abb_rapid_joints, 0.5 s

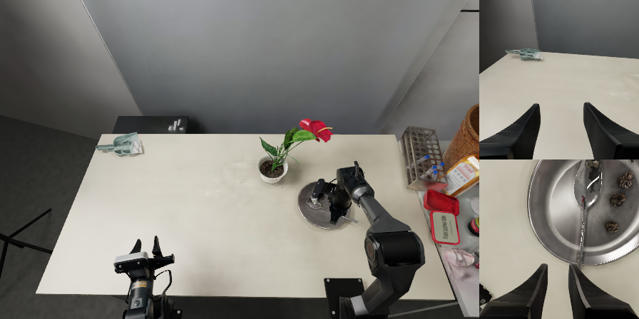R joints 14 101 -67 -4 65 -56, 307 -292 107, -4 -11 -99, 88 -48 1, 21. L joints 17 1 -2 1 21 -3, 173 326 179, 95 16 -27, 17 -98 2, 46. Camera -83 31 1001, 56 2 -83, 1 -100 -2
T_ROB_R: MoveAbsJ [13.5,101.4,-67.3,-3.9,65.4,-55.6], vmax, fine, tool0;
T_ROB_R: g_MoveTo 20.9;
T_ROB_L: MoveAbsJ [16.7,1.3,-1.7,0.8,21.0,-3.1], vmax, fine, tool0;
T_ROB_L: g_MoveTo 45.6;

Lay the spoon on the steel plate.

Stop;
